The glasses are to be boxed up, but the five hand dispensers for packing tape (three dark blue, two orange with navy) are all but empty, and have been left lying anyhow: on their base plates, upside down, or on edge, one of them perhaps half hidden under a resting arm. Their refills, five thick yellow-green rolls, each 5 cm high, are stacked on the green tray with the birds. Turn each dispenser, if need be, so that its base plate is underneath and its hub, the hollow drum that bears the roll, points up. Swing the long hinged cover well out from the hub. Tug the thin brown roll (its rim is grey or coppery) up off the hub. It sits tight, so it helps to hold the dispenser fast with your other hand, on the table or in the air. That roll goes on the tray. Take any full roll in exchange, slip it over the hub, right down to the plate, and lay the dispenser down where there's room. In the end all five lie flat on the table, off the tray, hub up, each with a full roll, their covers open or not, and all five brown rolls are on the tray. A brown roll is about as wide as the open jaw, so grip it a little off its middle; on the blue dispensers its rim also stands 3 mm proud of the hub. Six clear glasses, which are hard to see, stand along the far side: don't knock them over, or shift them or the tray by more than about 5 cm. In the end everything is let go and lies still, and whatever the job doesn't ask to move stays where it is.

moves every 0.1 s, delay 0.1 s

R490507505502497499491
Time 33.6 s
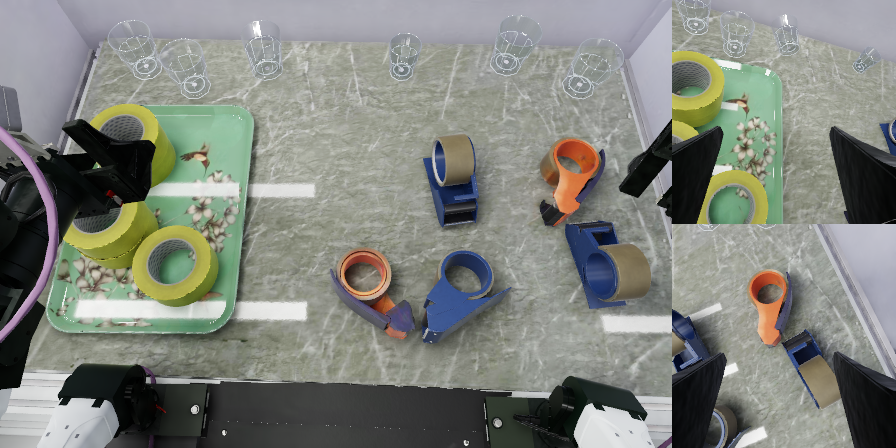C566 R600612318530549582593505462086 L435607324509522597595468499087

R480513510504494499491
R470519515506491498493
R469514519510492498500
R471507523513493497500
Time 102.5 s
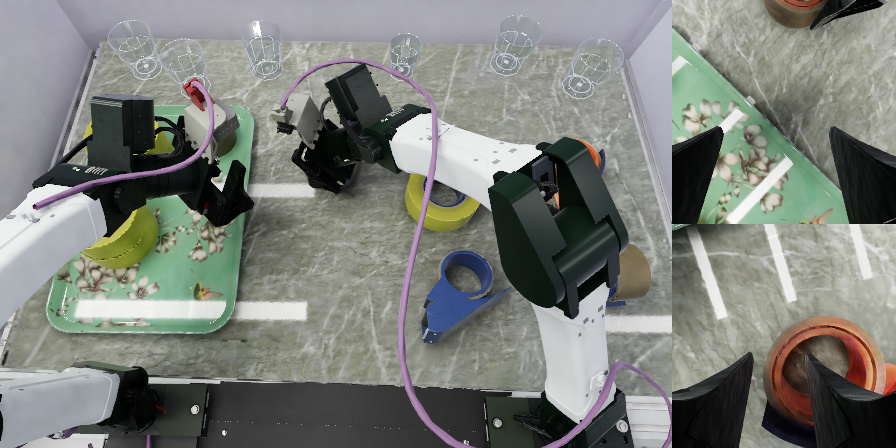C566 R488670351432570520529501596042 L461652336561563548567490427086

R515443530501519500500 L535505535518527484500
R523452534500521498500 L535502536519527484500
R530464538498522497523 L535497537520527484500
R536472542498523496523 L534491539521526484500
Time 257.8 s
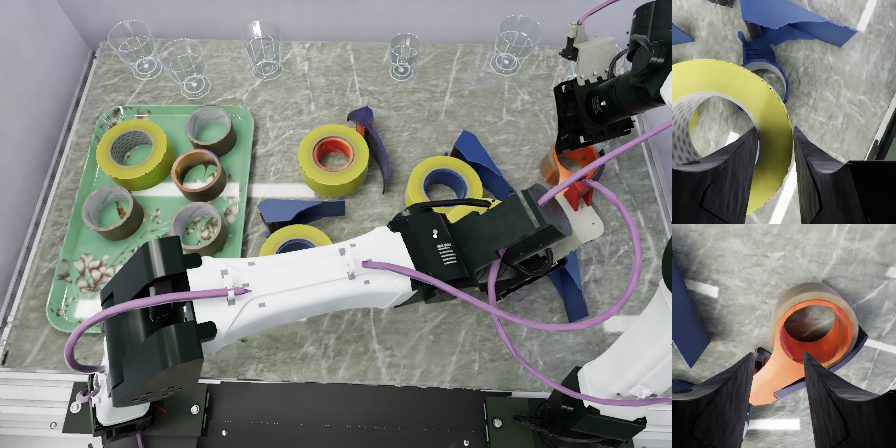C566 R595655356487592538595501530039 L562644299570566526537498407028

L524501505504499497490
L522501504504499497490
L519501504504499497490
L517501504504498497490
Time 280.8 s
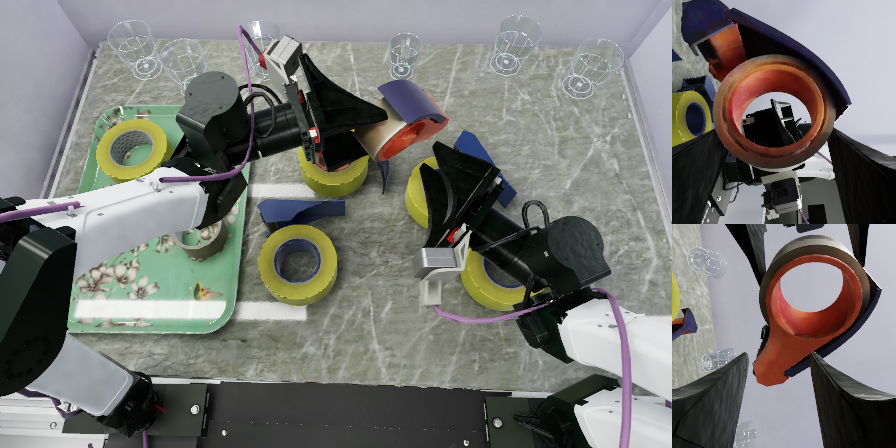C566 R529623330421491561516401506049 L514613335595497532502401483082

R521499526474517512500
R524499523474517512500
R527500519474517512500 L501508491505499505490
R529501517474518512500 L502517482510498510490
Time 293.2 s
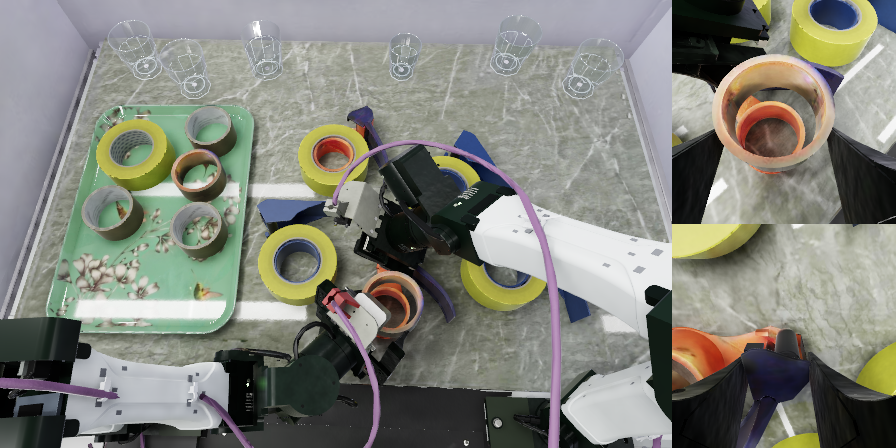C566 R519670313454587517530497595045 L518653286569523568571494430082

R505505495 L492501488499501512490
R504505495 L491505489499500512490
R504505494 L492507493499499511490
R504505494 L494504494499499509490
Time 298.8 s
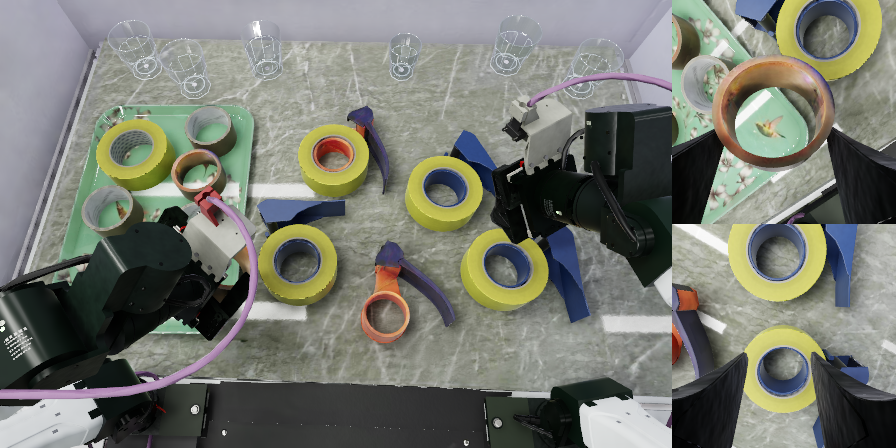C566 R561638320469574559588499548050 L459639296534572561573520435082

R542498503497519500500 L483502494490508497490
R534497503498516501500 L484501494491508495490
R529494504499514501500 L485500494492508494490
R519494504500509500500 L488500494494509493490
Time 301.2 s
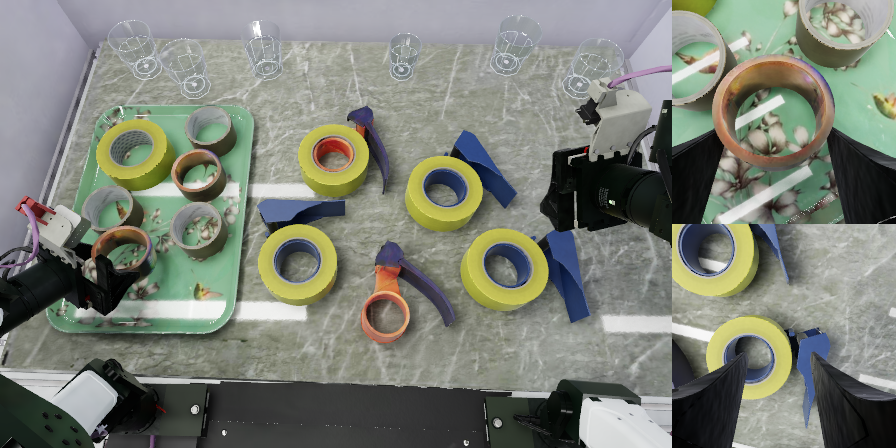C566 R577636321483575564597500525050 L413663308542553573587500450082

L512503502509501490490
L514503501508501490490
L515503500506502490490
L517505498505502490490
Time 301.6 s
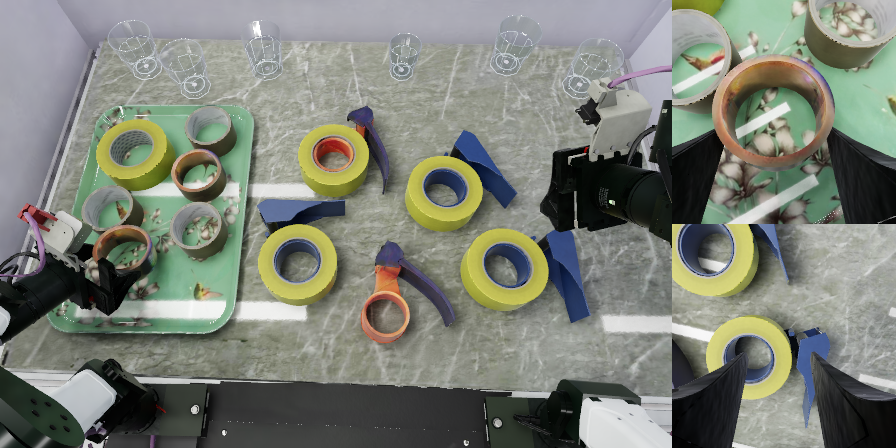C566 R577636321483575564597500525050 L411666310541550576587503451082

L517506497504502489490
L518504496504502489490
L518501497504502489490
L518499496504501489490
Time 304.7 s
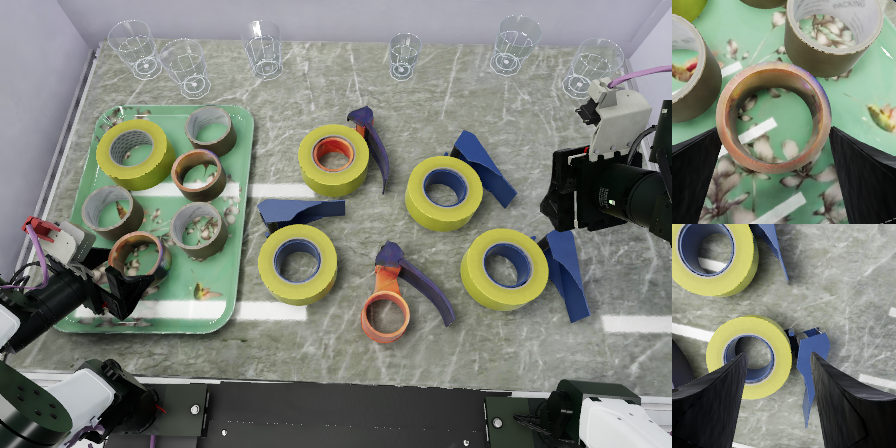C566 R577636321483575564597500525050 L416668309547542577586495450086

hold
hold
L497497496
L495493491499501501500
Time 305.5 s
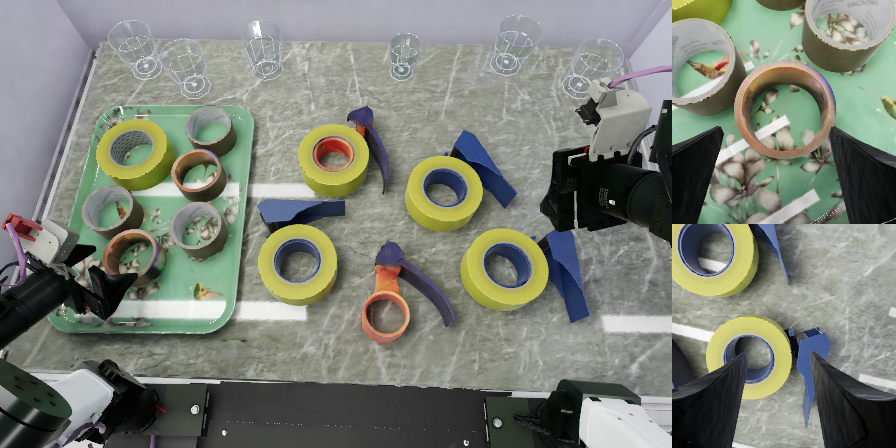C566 R577636321483575564597500525050 L410663308545543578586502449086

L507486516492512501500
L509491525491513502500
L510498529489511501500
L507502531488509501500
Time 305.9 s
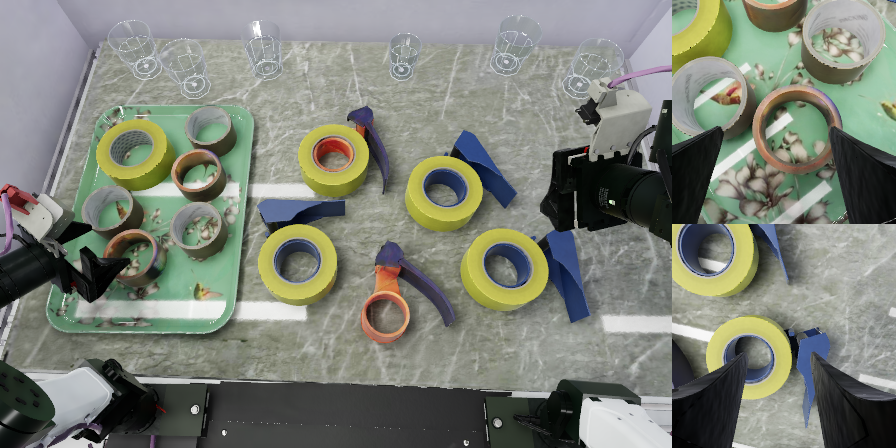C566 R577636321483575564597500525050 L411657315553547570578505438086

L502501535488507503468
L499500536489507505468
L499500537489507506476
L499500536490507506500
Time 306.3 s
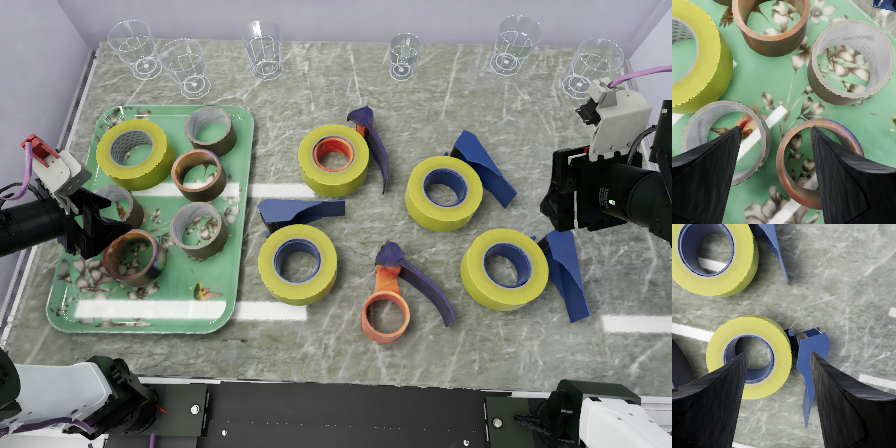C566 R577636321483575564597500525050 L414655327560553560569503428055

L500501534489507506500
L502502531488507505500
L503503529488507505500
L503504524488507504500
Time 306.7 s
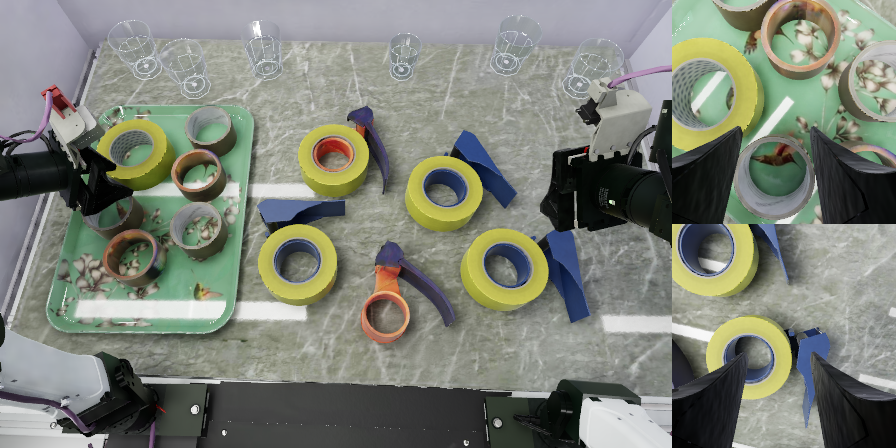C566 R577636321483575564597500525050 L414652342561560552561505421055

L503506515488506503500
L502507510489505503500
L503508505490504503500
L503508504491504503500
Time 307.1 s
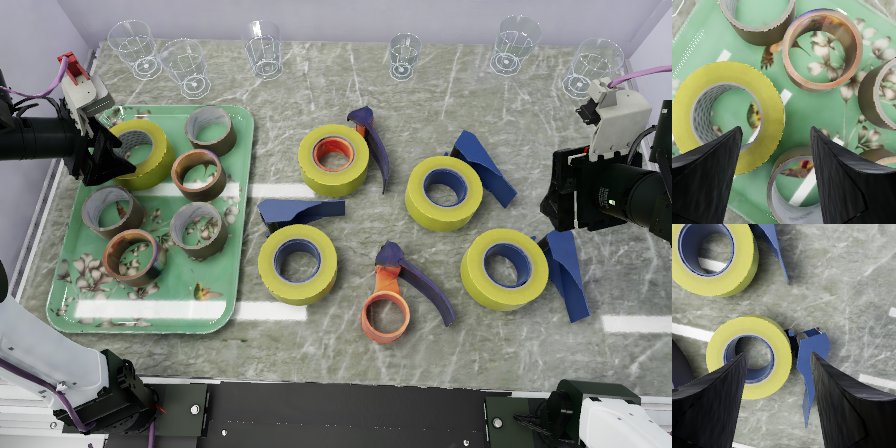C566 R577636321483575564597500525050 L414651350562564545556503417055

L503508503492504503500
L502507502493504503500
L502510499494503503500
L502513498494503502500
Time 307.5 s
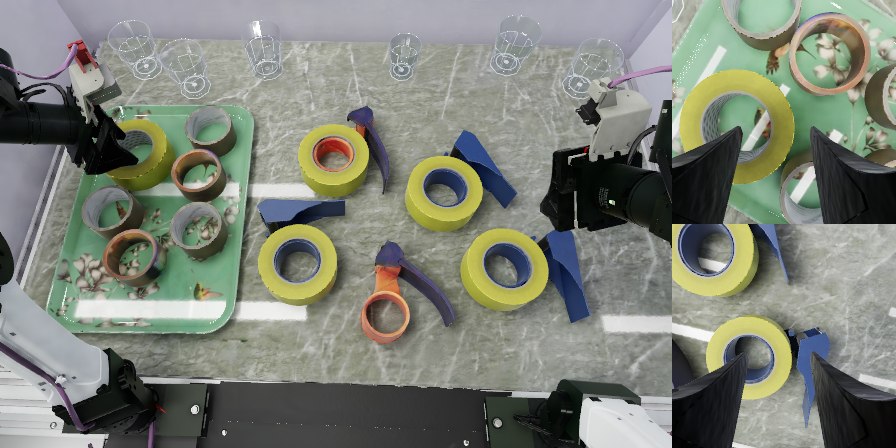C566 R577636321483575564597500525050 L415651354563567540553502415055

L502515497494503502500
L502515498494503502500
L502512497495502502500
L502509495495502502500
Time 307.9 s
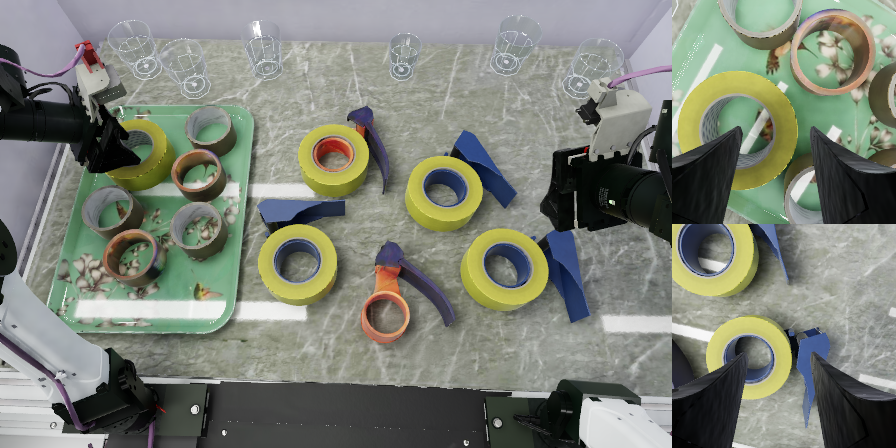C566 R577636321483575564597500525050 L415654355563568538551500414055

L501506495496501502500
L501506495496501502500
L501507495496501501500
L501507495496501501500
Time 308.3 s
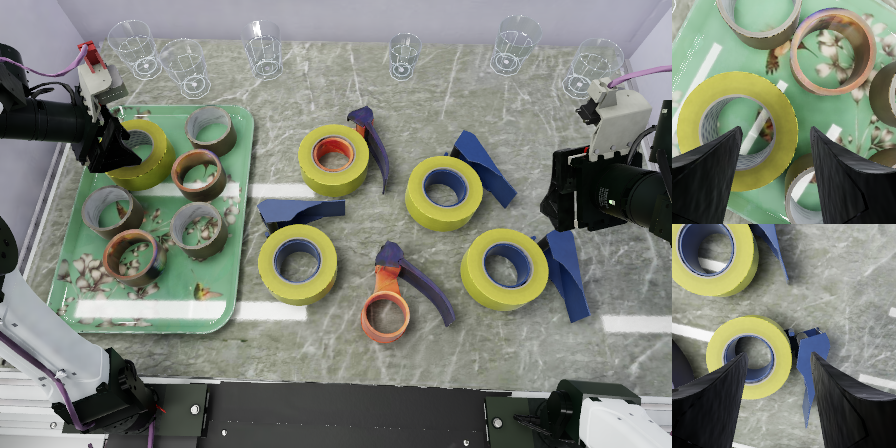C566 R577636321483575564597500525050 L415654355563568537551500414055

L501506495496501501500
L501505496
L500502498
hold
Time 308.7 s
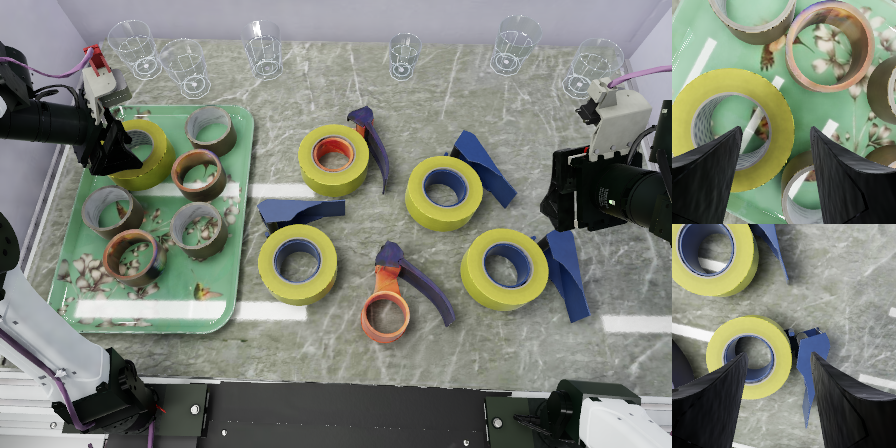C566 R577636321483575564597500525050 L415655354562570535550498413055

hold
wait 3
L500509504503499500500
L499518507504499501500
L500527505503499501500
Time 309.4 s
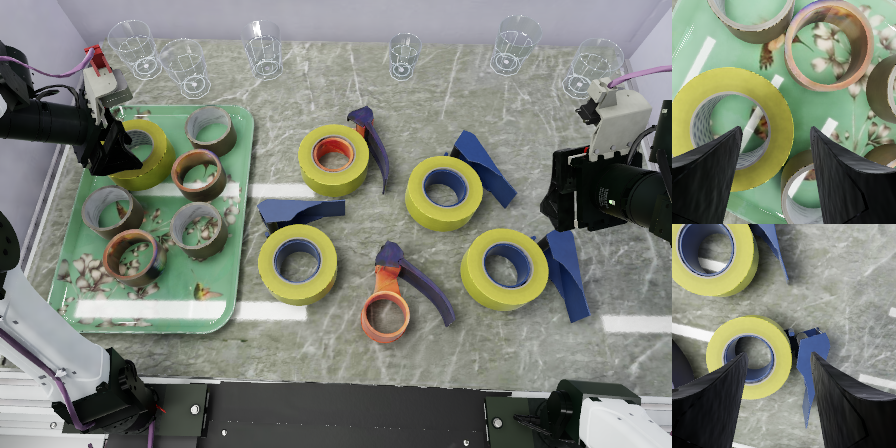C566 R577636321483575564597500525050 L415656355562571535550499413055

L503534500
L505533495498500499500
L505530493497499498500
L504520494497499498500
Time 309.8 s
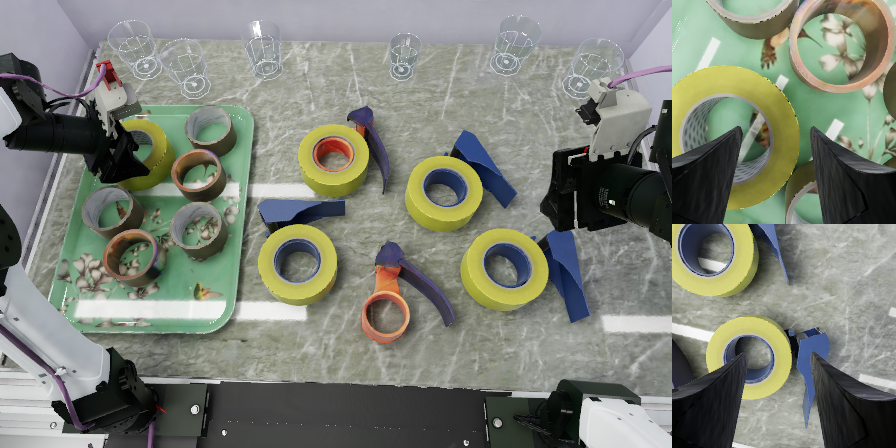C566 R577636321483575564597500525050 L415663355562570535549501413055

L503514495
L503509496
L503507496
L503507495
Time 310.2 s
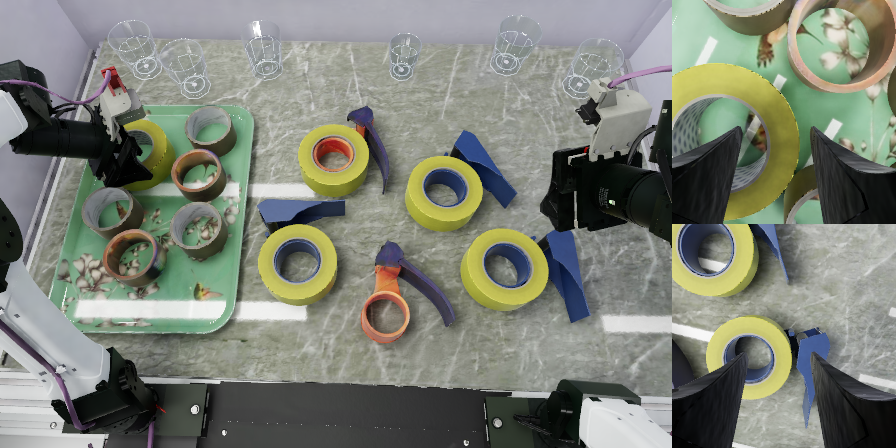C566 R577636321483575564597500525050 L415666355562570535549500413055

L503507495
L503507495498499499460
L502505496499499499460
L501502499500499499467
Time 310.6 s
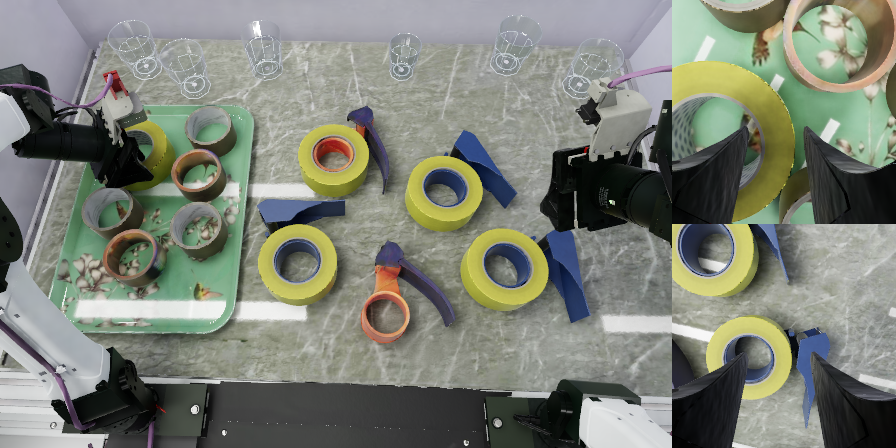C566 R577636321483575564597500525050 L416667354562570534550499413036

L501501500500500500484
L501501499500500500483
L501501499500500500483
L500491499
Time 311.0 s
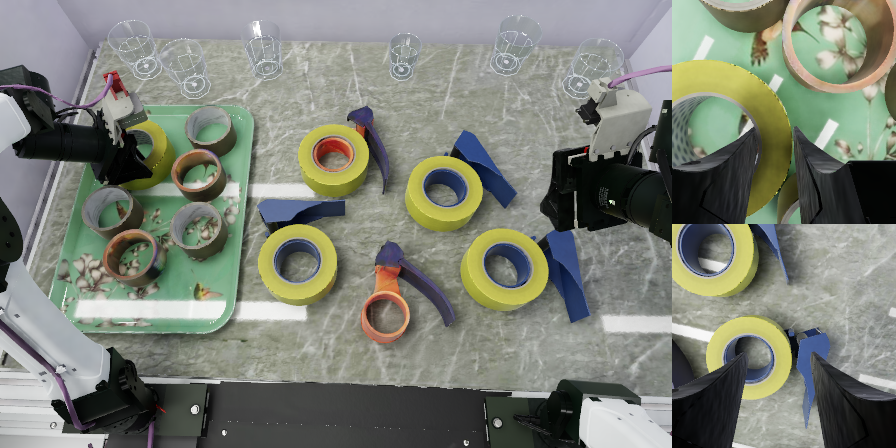C566 R577636321483575564597500525050 L416667354562570534550498413028

L500482499
L500471499
L500461500
L500462500
L499465503503500501490
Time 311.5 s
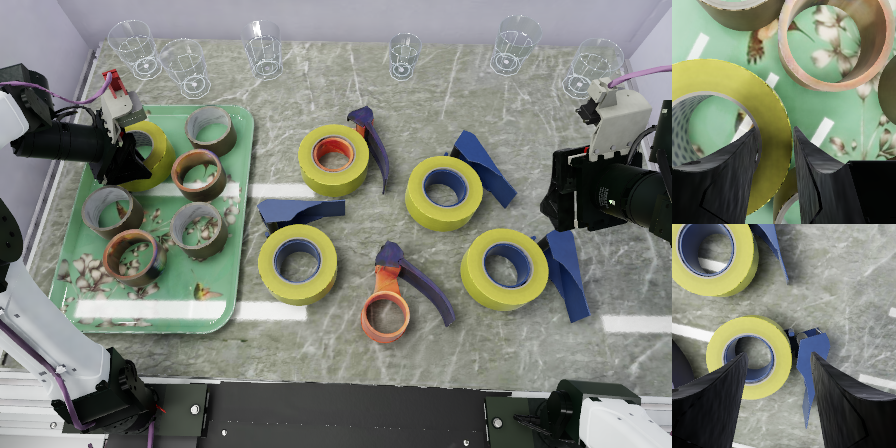C566 R577636321483575564597500525050 L416666352562571532550495414027

L499469506505501501490
L498469508507501502490
L498469508507501502490
L498470508507501502490
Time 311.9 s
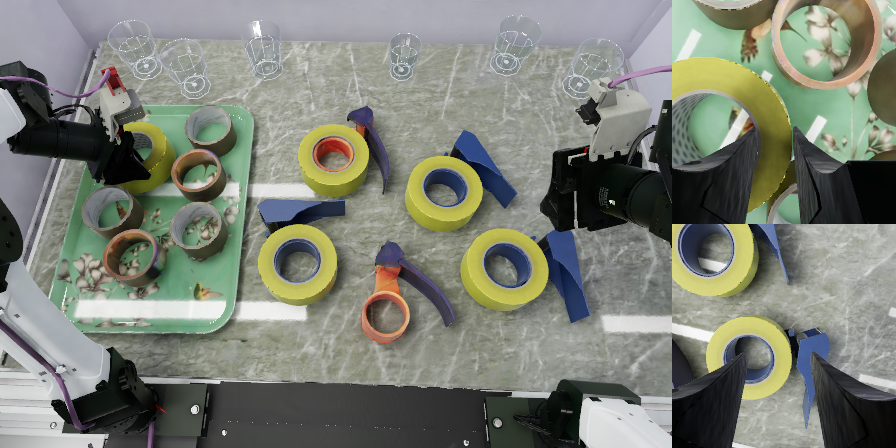C566 R577636321483575564597500525050 L416665351563572530550492414027

L505462504507501501490
L511457501508501501490
L522460493507502500490
L530467486505502499490
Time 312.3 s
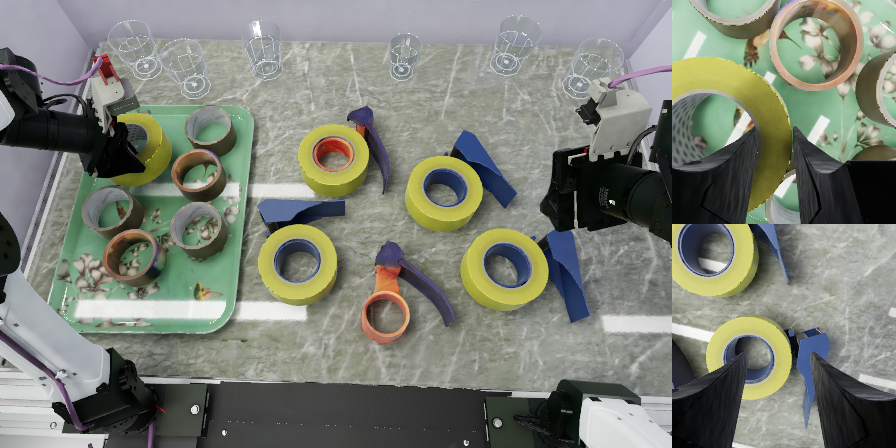C566 R577636321483575564597500525050 L417656351562571532550496414027

L536477480502502498490
L538486475500501497490
L538490475499501496490
L536490477500501497490
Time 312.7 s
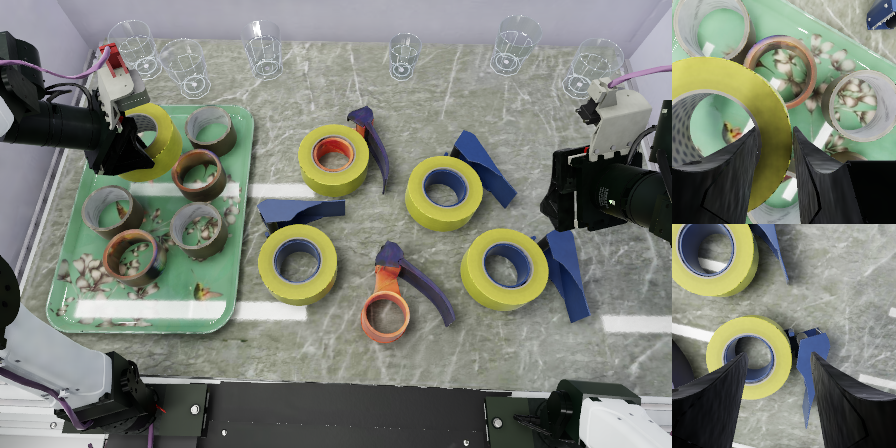C566 R577636321483575564597500525050 L428646345563570533548499412027

L535490479
L535490480501500497490
L535493481502500498490
L534496482
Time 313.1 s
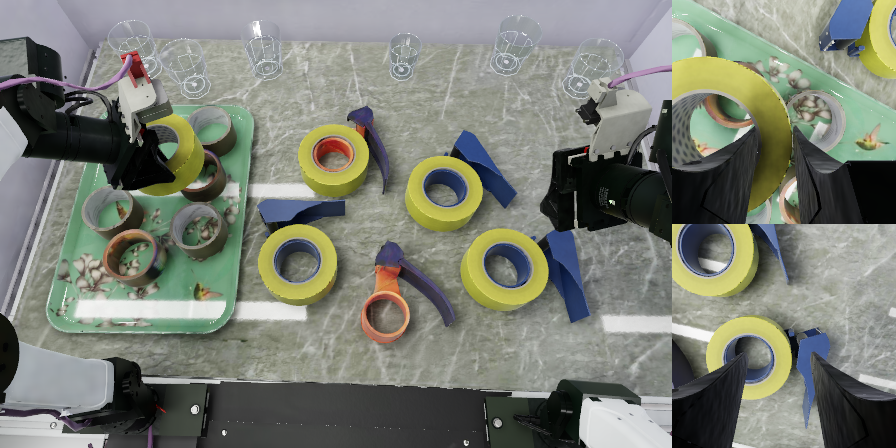C566 R577636321483575564597500525050 L439640336565569531545497411027

L534501484502500499490
L534503485
L534505487502499499490
L534507488503498499490
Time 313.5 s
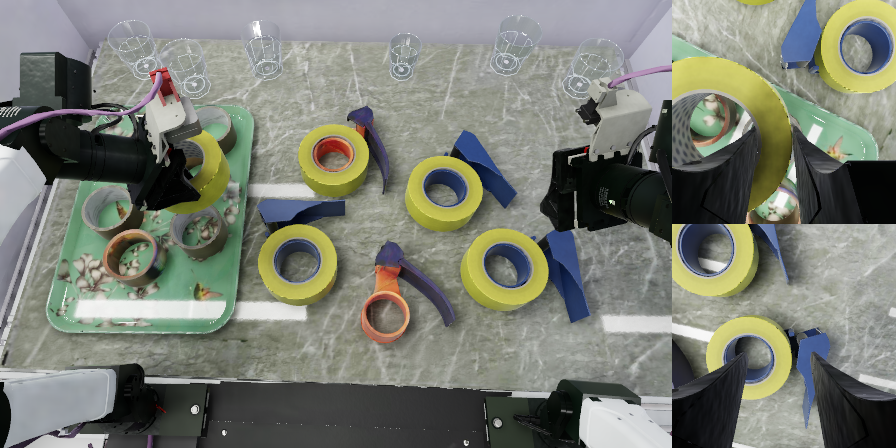C566 R577636321483575564597500525050 L451638326567569529543496410027

L534507489503498499490
L534506490504498499490
L534505492505497499490
L535505494505497498490
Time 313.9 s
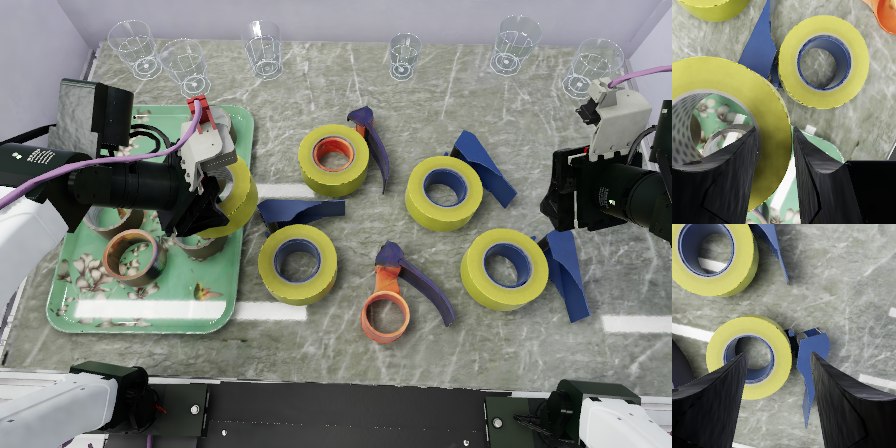C566 R577636321483575564597500525050 L463638316568569526540495409027

L535505494505497498490
L536504496505496498490
L537504497506496498490
L538503497506495498490
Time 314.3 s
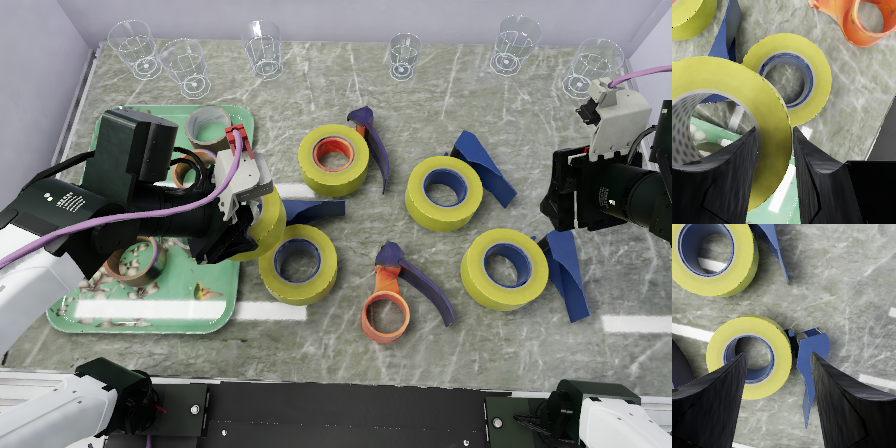C566 R577636321483575564597500525050 L474639307569568523537494407027

L538502499507495498490
L539501500507494497490
L540501501508494497490
L541501500508493496490
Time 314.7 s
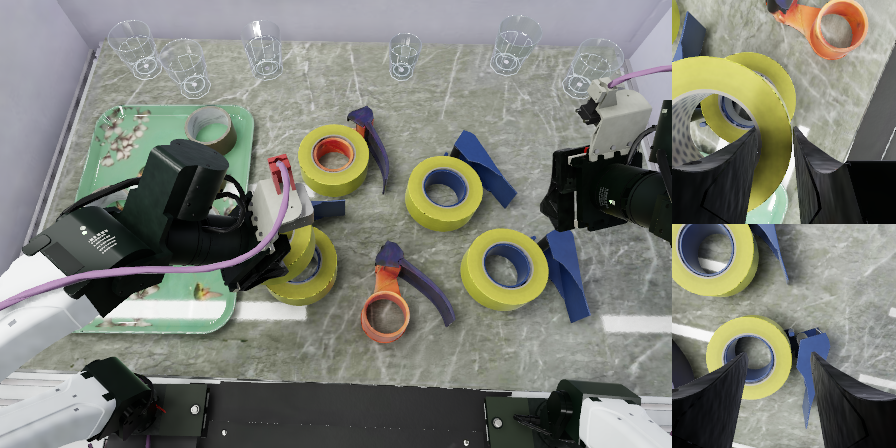C566 R577636321483575564597500525050 L484639298569569521534494406027

L542501500508493496490
L544501501508493495490
L545504502508493495490
L547506502507493495490
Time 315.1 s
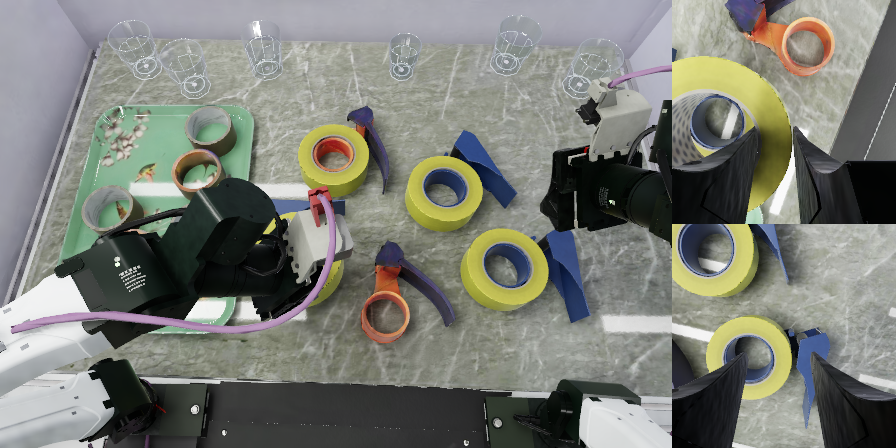C566 R577636321483575564597500525050 L495639290570569520532495405027

L548507501507493495490
L549505500508493494490
L550502501508493493490
L550498503509493491490
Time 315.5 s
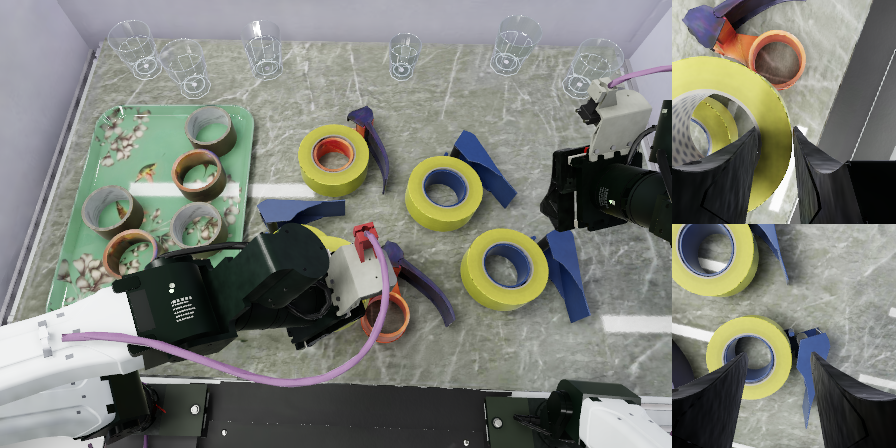C566 R577636321483575564597500525050 L504644282568571519531496405027

L544494509509492490490
L542489512509492489490
L540485514509493488490
L539484513509493489490
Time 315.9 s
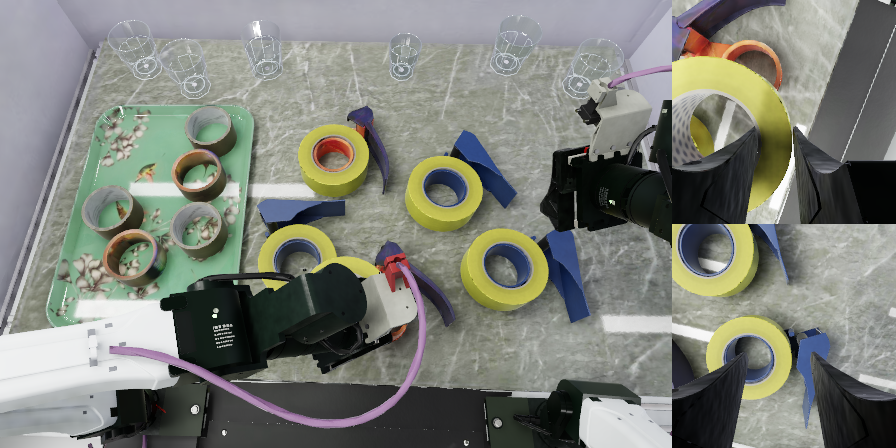C566 R577636321483575564597500525050 L511648277567572519531497405027

L537485512508494489490
L534486513508494490490
L530488514507494490490
L529490514508494490490
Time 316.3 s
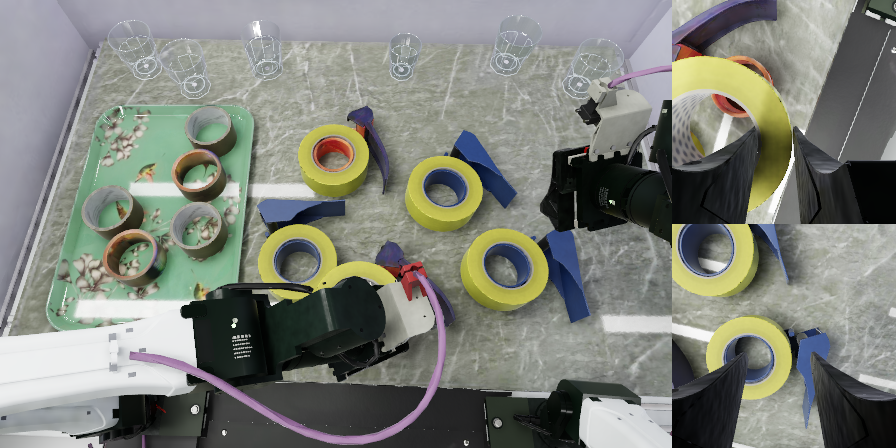C566 R577636321483575564597500525050 L515648275568571520531497405027

L528491513507495490490
L529492512507495490490
L527492513507495490490
L525492515507495491490
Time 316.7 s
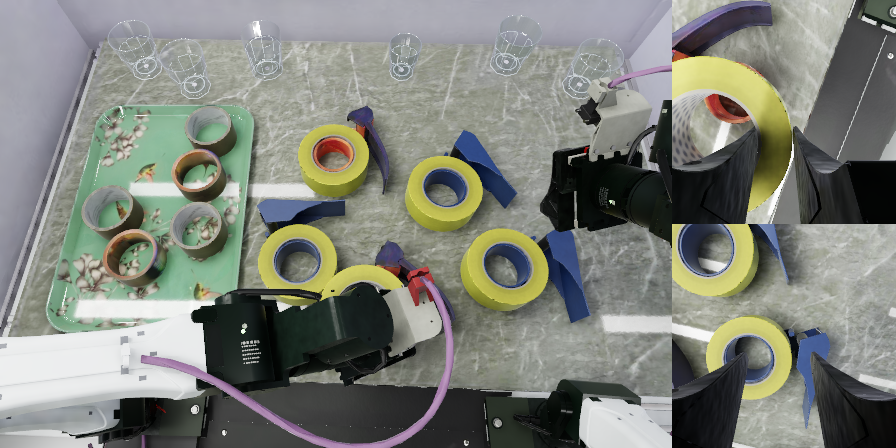C566 R577636321483575564597500525050 L517649274568570520531497405027

L523490516507495491490
L521490516507495491490
L521490516507495491490
L521489516507495491490
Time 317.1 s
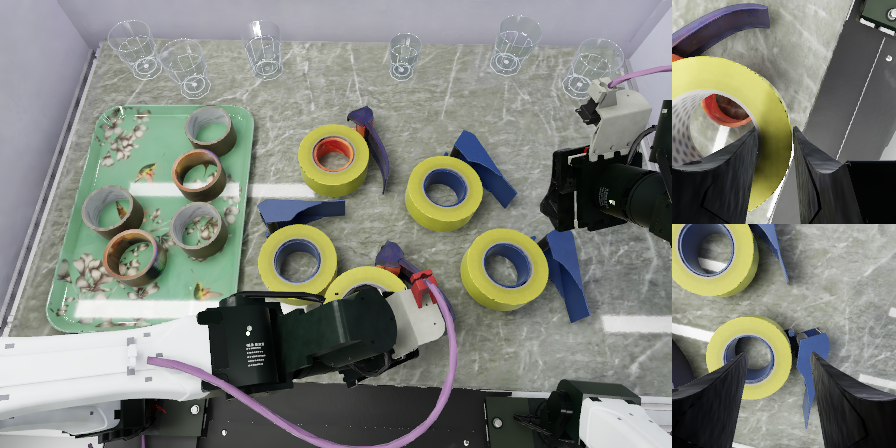C566 R577636321483575564597500525050 L518649274569570521531497405027

L520489515507495492490
L517488512506497492490
L515486508504498492490
L513485505503499492490
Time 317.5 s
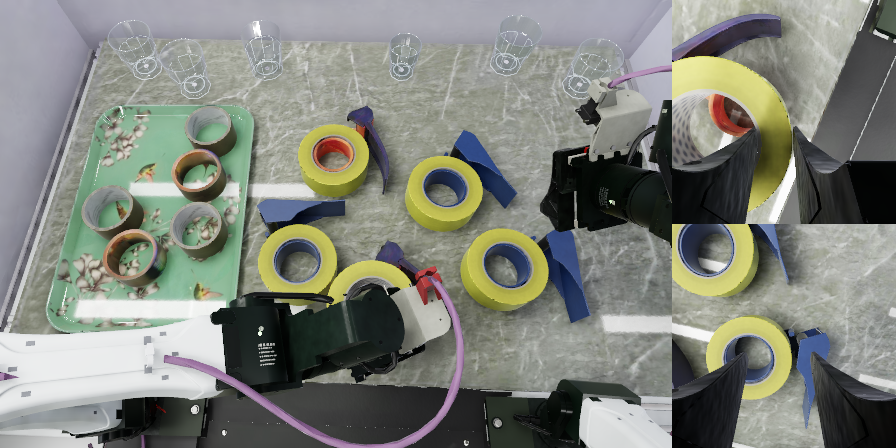C566 R577636321483575564597500525050 L520650277569568526535501406027

L510488503502500494490
L506492501501501496490
L502496499
hold
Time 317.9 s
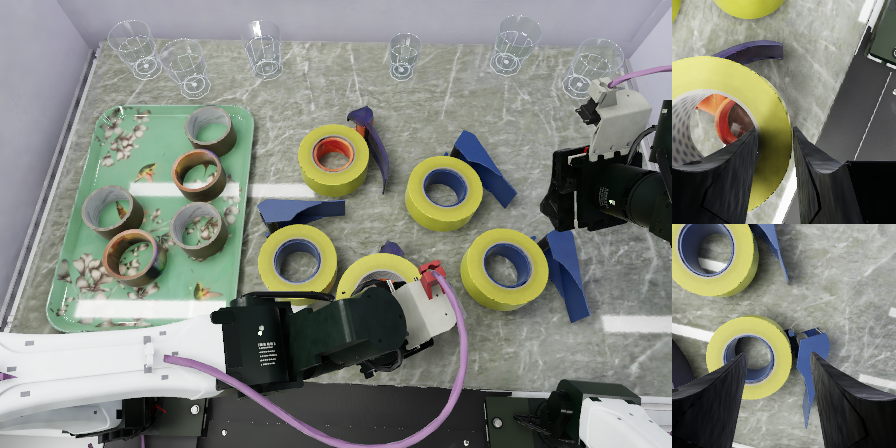C566 R577636321483575564597500525050 L524647278573563528536500407027

L499501498
L499501498
L499501498
L498501498
L499501498
L498501499
L498501499
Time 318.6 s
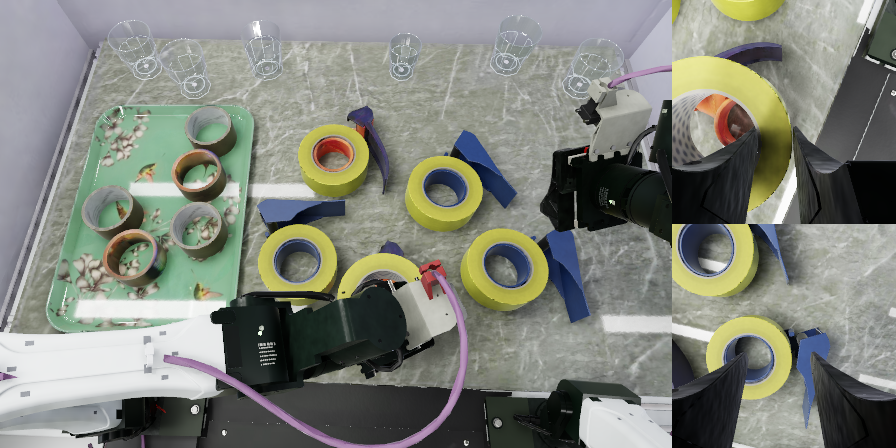C566 R577636321483575564597500525050 L524647278573562528535500406027

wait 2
L498501500
L498501500
hold
L498502498
L498504496500499502490
L498505495
L497506494
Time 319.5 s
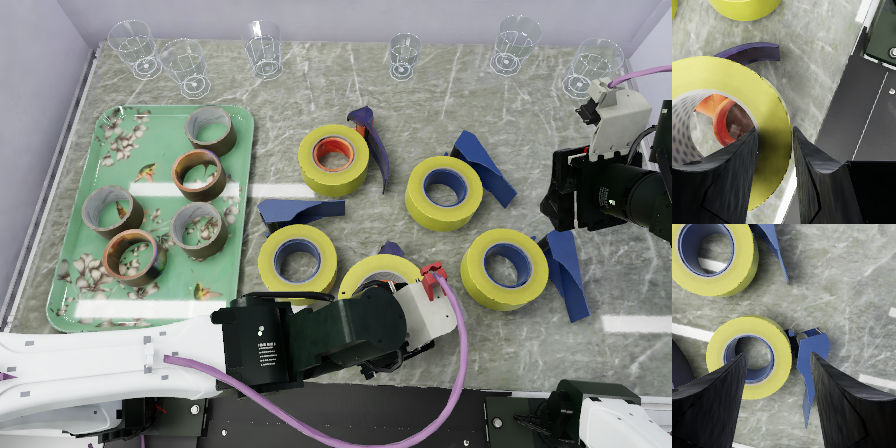C566 R577636321483575564597500525050 L524647277573563527534500406027

L497509497
L497512500500497502490
L496513502500497502490
L496516503500497502490
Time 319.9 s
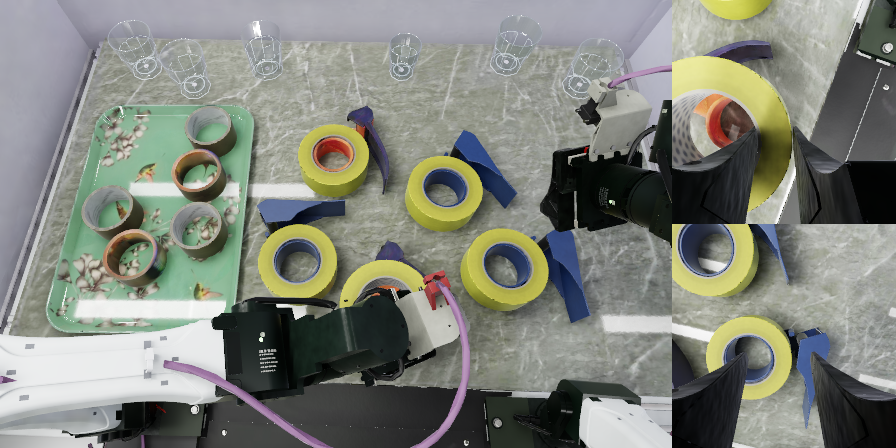C566 R577636321483575564597500525050 L524647275573563525533500405027

L496519502500497502490
L496520502500497502490
L496521502500497502490
L497522503500497502490
L498521503500497502490
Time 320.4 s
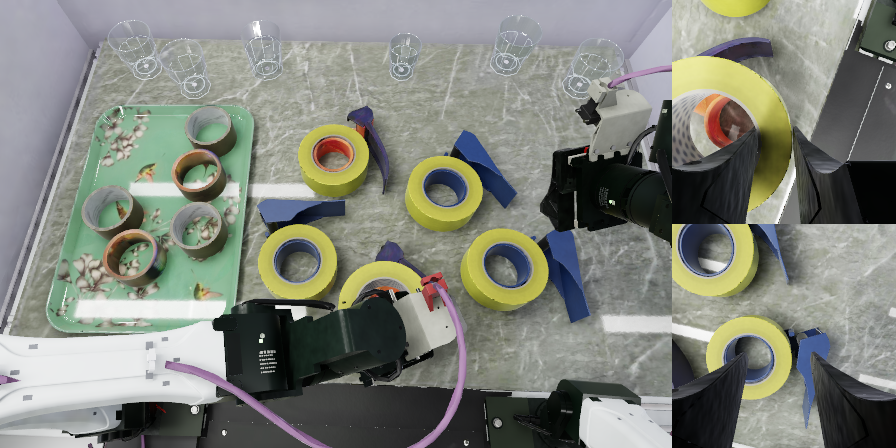C566 R577636321483575564597500525050 L524648275574563526533500405027

L498523503500497502490
L498525503500497503490
L497525503500497503490
L496525503500497503490
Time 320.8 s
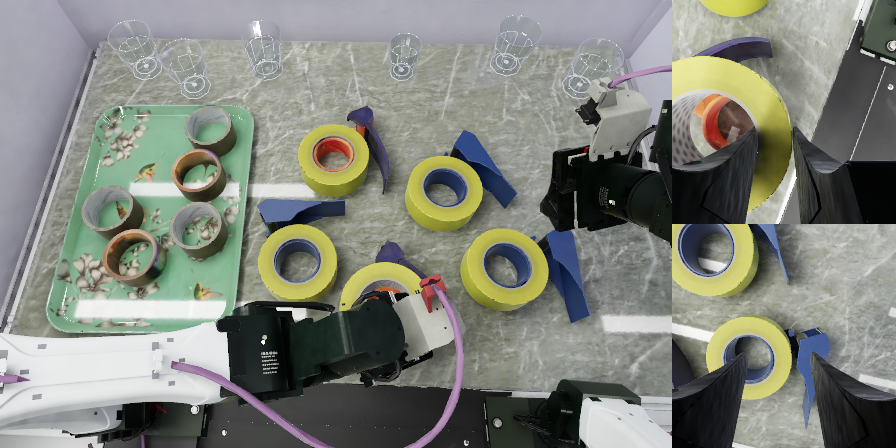C566 R577636321483575564597500525050 L524650275574562526533500405027

L496525503500497503490
L496523503500497502490
L499523504499496503490
L500522506499496504490
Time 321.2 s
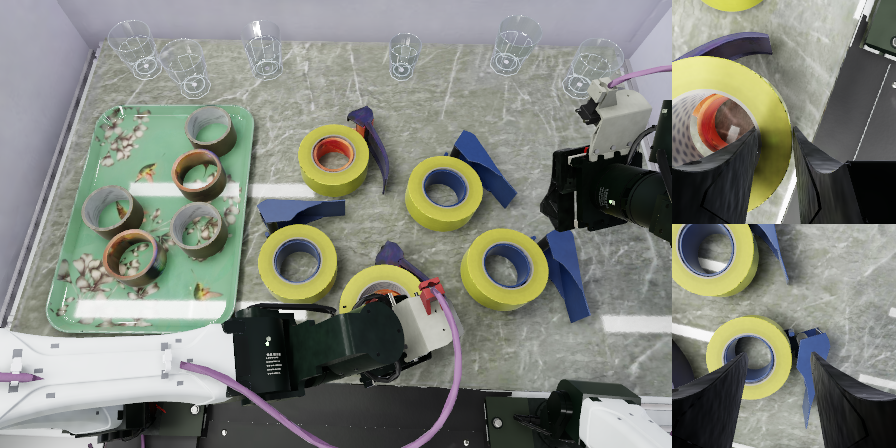C566 R577636321483575564597500525050 L524653275574563526533500405027

L500520506499496504490
L502519506499496504490
L505515506499497503490
L505512506499497502490
